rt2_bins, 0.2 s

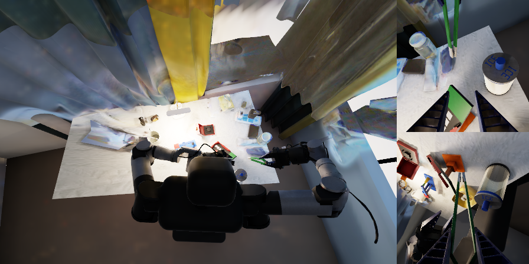R 215 -354 240, -1 71 -70, -81 -42 -41, 32. L 214 -184 196, 9 -83 -56, -97 6 -24, 39. Camera 42 21 1297, 30 0 -95, 3 -100 1

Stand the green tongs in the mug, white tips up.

0 143 143 128 142 122 127 255 148 138 130 125 111 129 156
